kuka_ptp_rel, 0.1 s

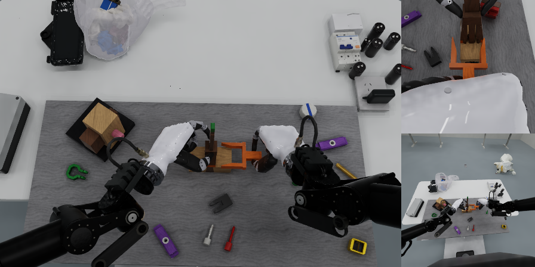R joints 92 -23 -41 90 -33 -25 -22, 435 -108 107, -3 64 -76, 100 -1 -4, 17, tips -55 117 184, -63 161 203, -63 120 151, -83 124 141, -103 129 132. L joints -43 13 -16 -79 75 24 21, 441 -13 146, 6 -91 -41, 100 3 7, 26, tips 36 114 188, 39 177 198, 43 127 147, 64 131 139, 85 135 132. Camera 150 3 977, 36 1 -93, 2 -100 0

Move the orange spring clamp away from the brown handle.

R: GRIP(0.0)
L: PTP_REL {A1 0.02, A2 -0.03, A3 -0.09, A4 -0.04, A5 0.05, A6 0.18, A7 -0.06}
L: GRIP(0.0)
